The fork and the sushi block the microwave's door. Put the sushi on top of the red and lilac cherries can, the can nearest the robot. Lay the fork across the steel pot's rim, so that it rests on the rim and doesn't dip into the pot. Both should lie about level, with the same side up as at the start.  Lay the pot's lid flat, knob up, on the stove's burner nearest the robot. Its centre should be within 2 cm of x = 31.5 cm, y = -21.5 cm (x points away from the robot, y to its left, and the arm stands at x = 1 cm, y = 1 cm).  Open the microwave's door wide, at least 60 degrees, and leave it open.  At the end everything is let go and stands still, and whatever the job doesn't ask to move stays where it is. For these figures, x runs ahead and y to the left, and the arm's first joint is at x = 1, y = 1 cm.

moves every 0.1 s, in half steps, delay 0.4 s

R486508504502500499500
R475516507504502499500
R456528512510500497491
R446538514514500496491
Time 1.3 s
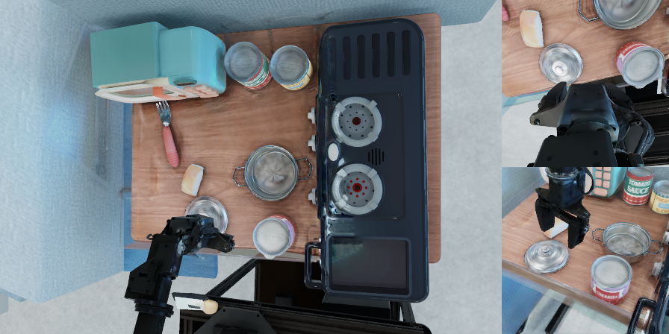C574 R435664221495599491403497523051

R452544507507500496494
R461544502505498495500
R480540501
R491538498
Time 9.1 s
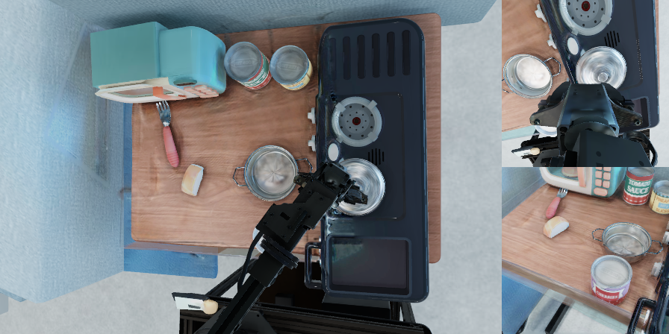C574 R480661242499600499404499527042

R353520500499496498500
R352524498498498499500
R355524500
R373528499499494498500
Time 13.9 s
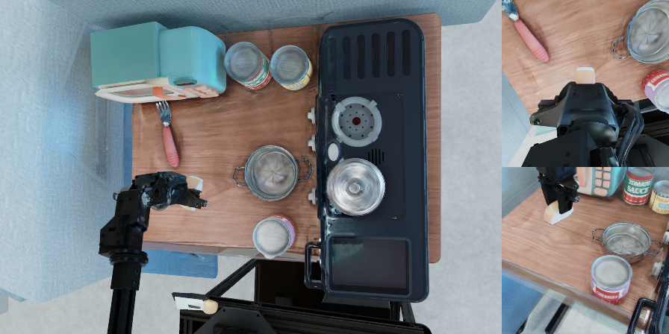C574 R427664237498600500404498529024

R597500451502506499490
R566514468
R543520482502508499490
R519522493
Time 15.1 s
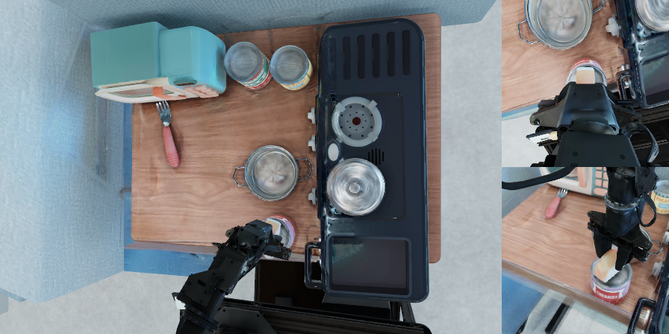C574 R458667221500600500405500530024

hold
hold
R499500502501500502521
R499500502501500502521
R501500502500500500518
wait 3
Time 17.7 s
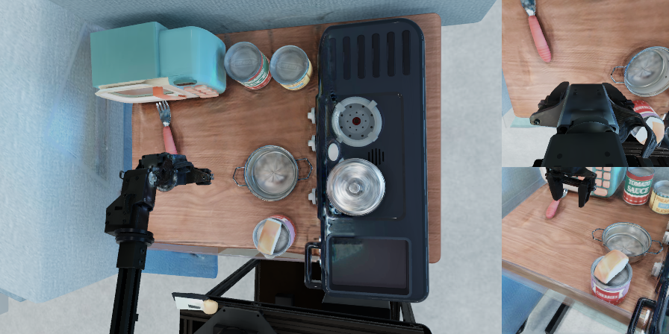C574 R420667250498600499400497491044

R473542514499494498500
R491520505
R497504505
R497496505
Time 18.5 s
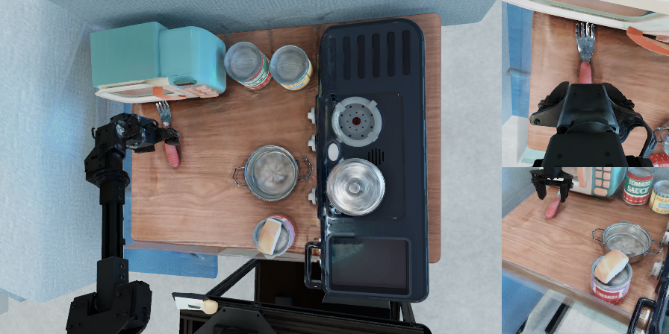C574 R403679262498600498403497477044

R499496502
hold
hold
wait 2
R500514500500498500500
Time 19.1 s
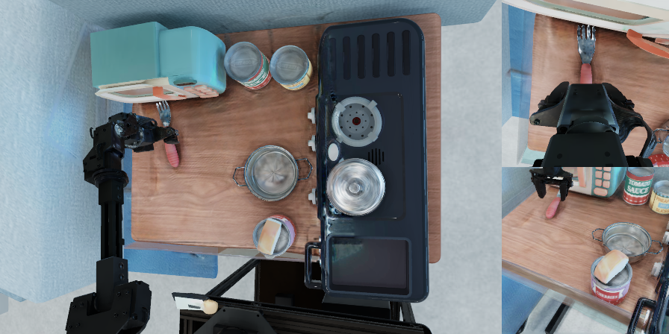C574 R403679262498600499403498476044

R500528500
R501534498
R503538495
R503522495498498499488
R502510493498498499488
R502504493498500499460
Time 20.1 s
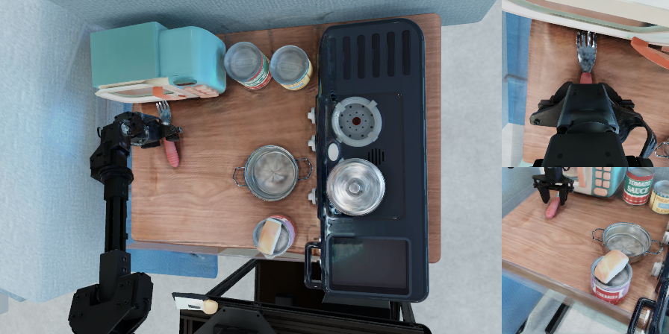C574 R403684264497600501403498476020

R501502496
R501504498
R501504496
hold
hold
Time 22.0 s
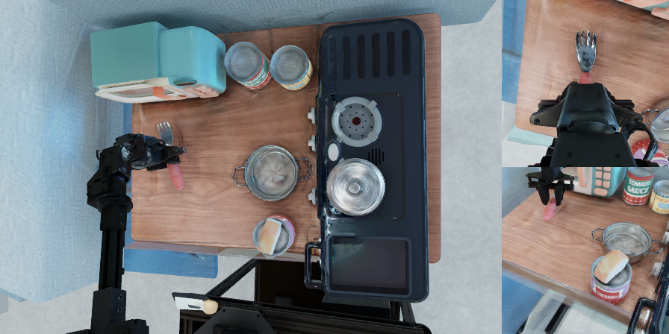C574 R414675252499600497406498467019

R627488487504498501490
R613494488506502500490
R577508494506504500490
R548518495504506501490
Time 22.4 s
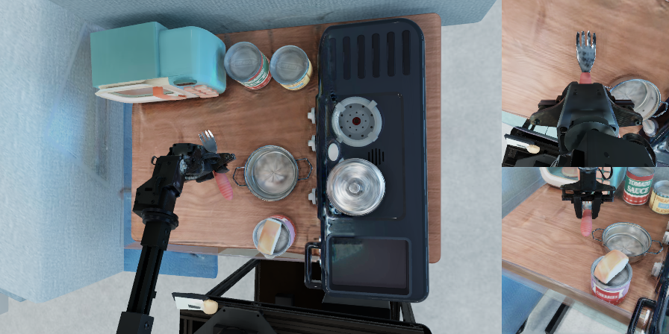C574 R440673248500600496410498456019

R521520501
R507516504
R502510506
R502502506
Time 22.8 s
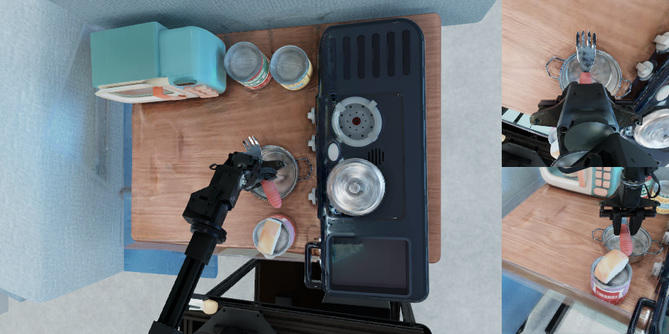C574 R457674245500600499410500457019

R501500504
R499500504
R500498506
R500498506
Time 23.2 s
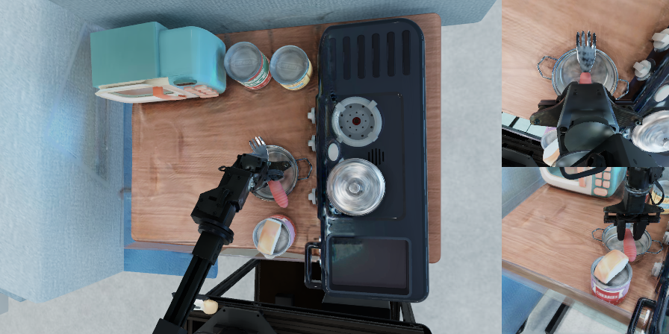C574 R457676246500600499410500456019

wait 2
R501498504
R501498502500500500520
R500500500500500500520
R500500500500500500517
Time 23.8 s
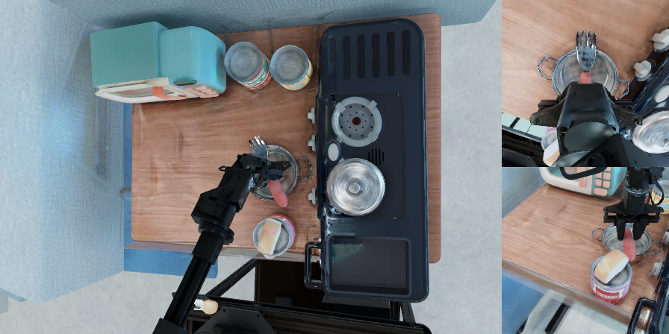C574 R457676246500600500410499457019

hold
hold
hold
hold
R500482500
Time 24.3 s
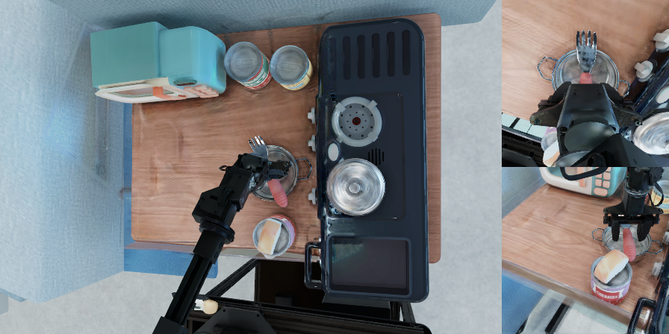C574 R457677246499600499410499457038

R501468502
R489460505502502499500
R481452513506502500500
R457456526515506502500
R437462536524510506500
R411472547536514509500
R398480552544518511500
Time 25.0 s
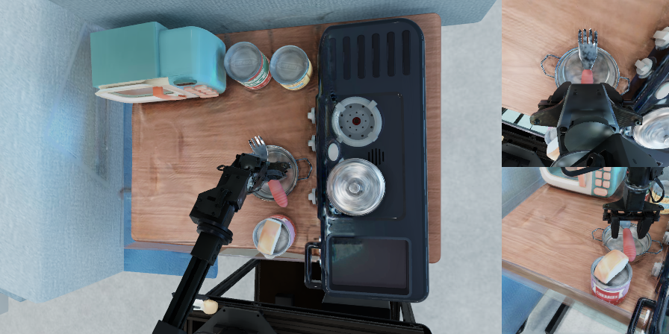C574 R456672245499600498409498458038

R384486554551522511500
R375490552553524513500
R387492549546516510500
R398496546539510506500
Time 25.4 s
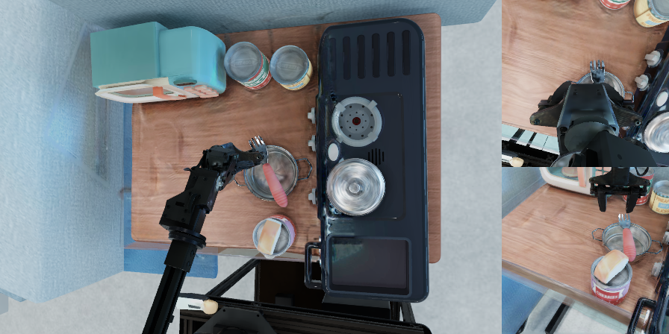C574 R442666256495597524404502471038

R422502548528508503500
R435508551519504501500
R460514550510502499500
R476510548506498498500
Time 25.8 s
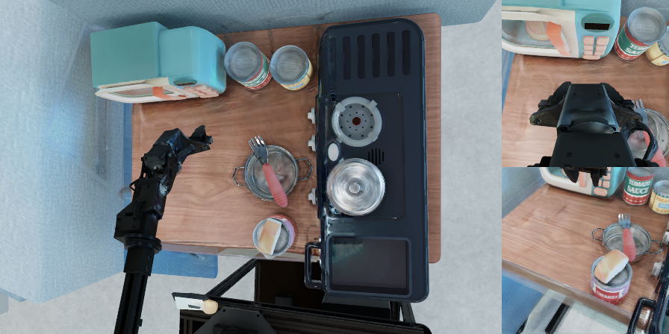C574 R421661268494581558400499492038

R489510538
R496508530
R498508515
R500504506
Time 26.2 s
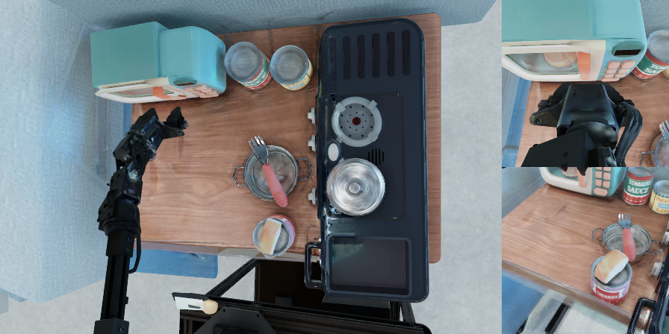C574 R412664277495576565400498495038

hold
hold
hold
hold
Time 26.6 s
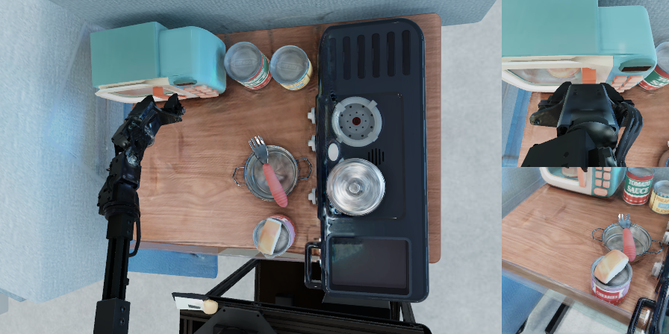C574 R411664281495575566400498494038

hold
R501500502500498500469
R500500500500500500469
R498500501500502500481
R494500500500500500490
R494498500501500502489
R496502499499500502489
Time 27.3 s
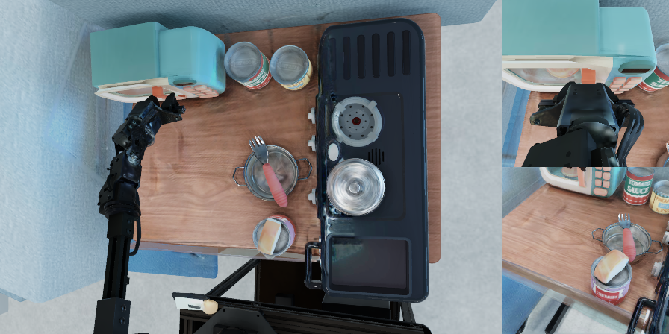C574 R412664281495575566400500493018

R497500488500510500490
R496500478500520500490
R489500458501538502490
R488502439498552501490
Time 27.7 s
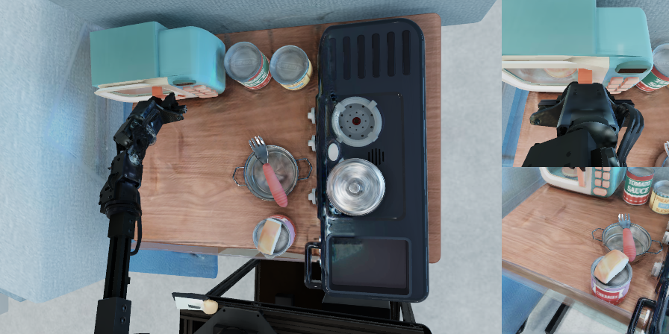C574 R412664281496575566400500494018

R476506428498560501490
R468504428498566501490
R459504432498566501490
R450502439501566502490
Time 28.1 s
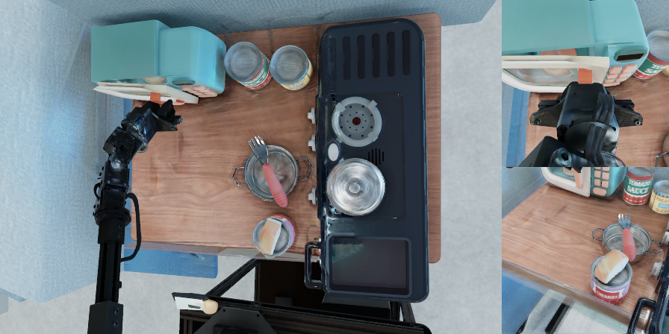C574 R410664275513575565402500519018

R441500452501566502490
R437500457501568502490
R438502469501562502490
R442502478501556502490
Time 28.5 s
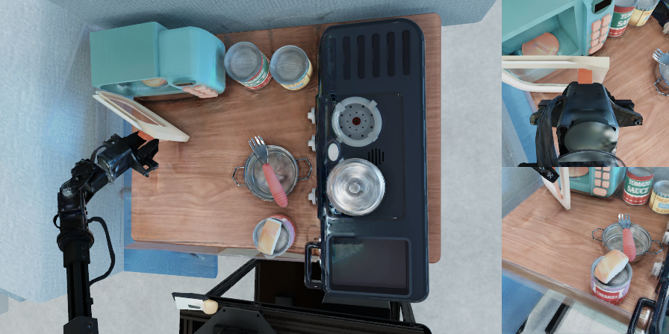C574 R403665261541574553421500561018

R460504488501542502490
R471502493501530502490
R487502499501516502490
R499500502501508504490
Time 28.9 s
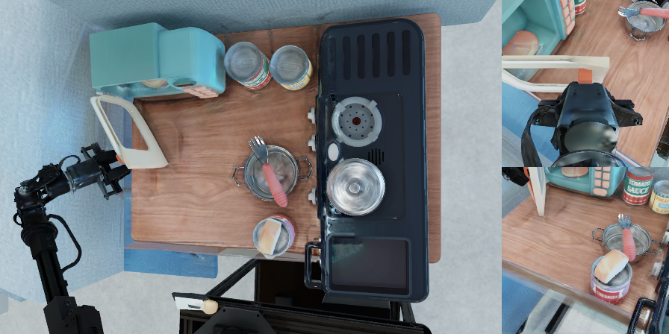C574 R391665253560575530455500589018

R503500503
R503498503
hold
R505498503
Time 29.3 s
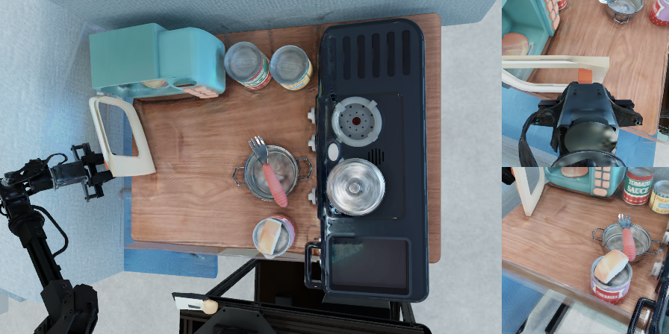C574 R387665252563574523467499594018

hold
hold
hold
R502500499500502500520
R502500501500502500520
R502502501498498499515
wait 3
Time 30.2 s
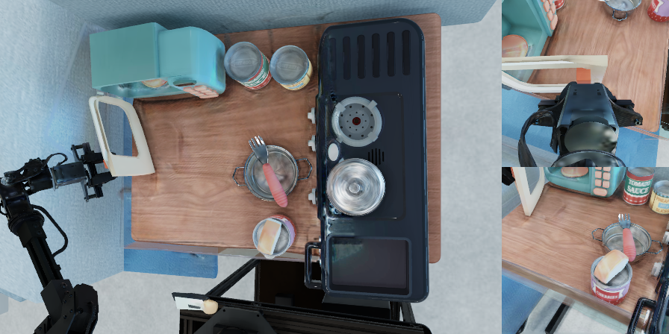C574 R387665252562575522470497595035

hold
R493488498
R486476495
R475458492
R470448489
R471456491
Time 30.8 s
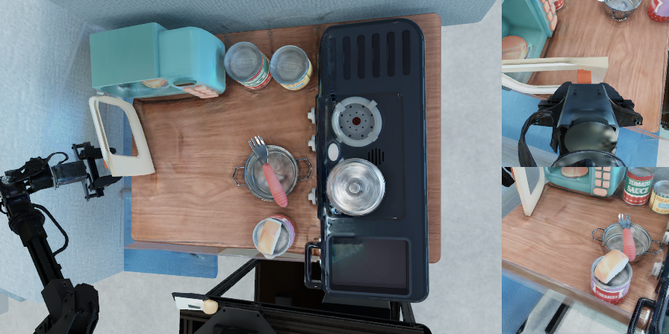C574 R387664252562575522470497595037

R475470492
R488488495
R495500497
hold
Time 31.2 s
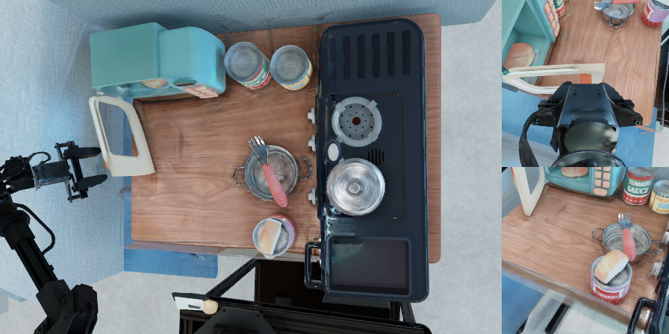C574 R384654251561576521471496596037

hold
hold
hold
hold
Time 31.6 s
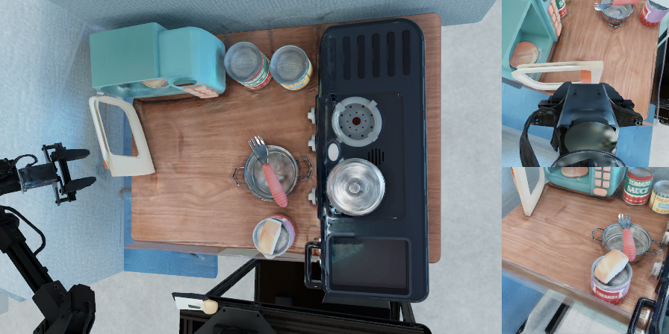C574 R383653251561576521471496596037

hold
hold
hold
hold
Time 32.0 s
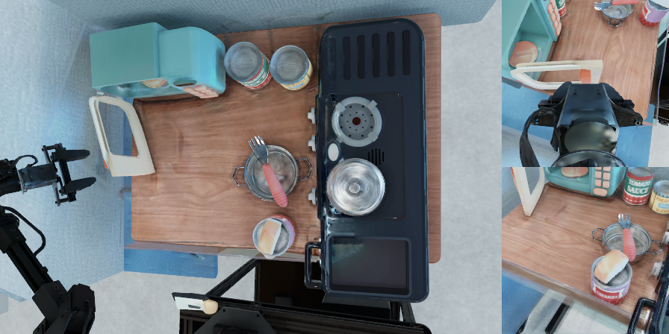C574 R382653251562576521471497596037

hold
hold
hold
hold
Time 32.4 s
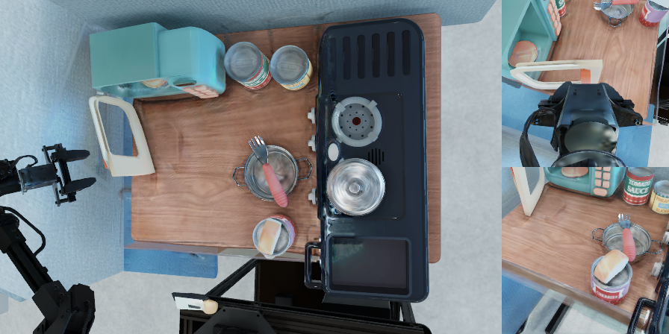C574 R382653251562576521471497596037

hold
hold
hold
hold
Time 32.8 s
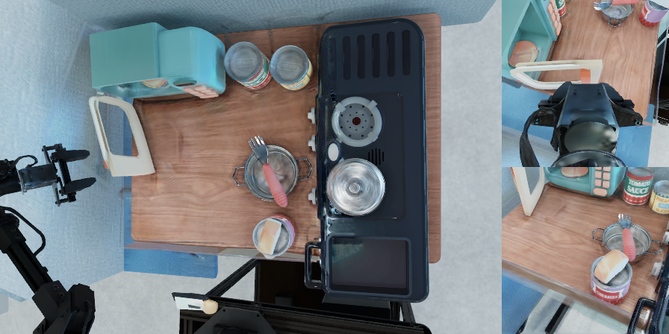C574 R382653251562576521471497596037

done
